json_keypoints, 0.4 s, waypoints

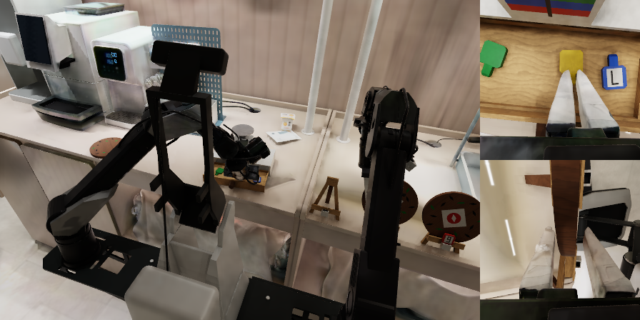R 356 -346 98, -22 -16 -96, -98 6 21, 30. L 412 34 19, 61 9 -79, 14 -99 -1, 9. Camera -317 -201 652, 76 26 -59, 32 -95 0
{"right": {"points": [382.0, -326.7, 213.8, 380.1, -347.7, 93.1, 331.7, -344.9, 103.6]}, "left": {"points": [339.4, 22.5, 114.2, 414.1, 19.1, 19.3, 409.9, 48.1, 19.4]}}

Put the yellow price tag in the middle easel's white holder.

{"right": {"points": [357.5, -303.0, 283.8, 398.1, -304.8, 168.2, 348.9, -301.0, 161.6]}, "left": {"points": [316.2, 57.6, 197.4, 387.6, 23.3, 106.5, 380.6, 43.6, 96.4]}}
